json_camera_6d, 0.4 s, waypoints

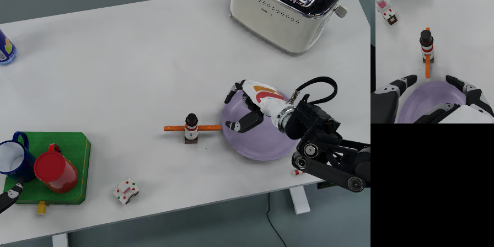R 95 -27 883, -66 29 70, -1 -93 37, 45, tips -7 98 205, -9 165 211, -16 119 145, -37 124 145, -55 128 144. L -390 108 835, 43 -57 70, -88 -45 17, 84, tips -16 94 184, -15 202 188, 1 134 131, 21 141 129, 39 150 128. Camera 948, 0 -37 -93
{"right": {"position": [0.095, -0.027, 0.883], "rotation": [-0.755, -0.237, -0.612, -0.010, -0.928, 0.372], "gripper": 0.045, "thumb": [-0.007, 0.098, 0.205], "index": [-0.009, 0.165, 0.211], "middle": [-0.016, 0.119, 0.145], "ring": [-0.037, 0.124, 0.145], "little": [-0.055, 0.128, 0.144]}, "left": {"position": [-0.390, 0.108, 0.835], "rotation": [-0.212, 0.685, 0.697, -0.877, -0.448, 0.174], "gripper": 0.084, "thumb": [-0.016, 0.094, 0.184], "index": [-0.015, 0.202, 0.188], "middle": [0.001, 0.134, 0.131], "ring": [0.021, 0.141, 0.129], "little": [0.039, 0.150, 0.128]}}

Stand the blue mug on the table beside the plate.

{"right": {"position": [0.095, -0.027, 0.883], "rotation": [-0.755, -0.238, -0.611, -0.010, -0.928, 0.373], "gripper": 0.051, "thumb": [-0.007, 0.098, 0.205], "index": [-0.009, 0.165, 0.211], "middle": [-0.016, 0.119, 0.145], "ring": [-0.037, 0.124, 0.145], "little": [-0.055, 0.128, 0.144]}, "left": {"position": [-0.380, 0.095, 0.855], "rotation": [-0.202, 0.684, 0.701, -0.883, -0.437, 0.172], "gripper": 0.091, "thumb": [-0.016, 0.094, 0.184], "index": [-0.015, 0.202, 0.188], "middle": [0.001, 0.134, 0.131], "ring": [0.021, 0.141, 0.129], "little": [0.039, 0.150, 0.128]}}
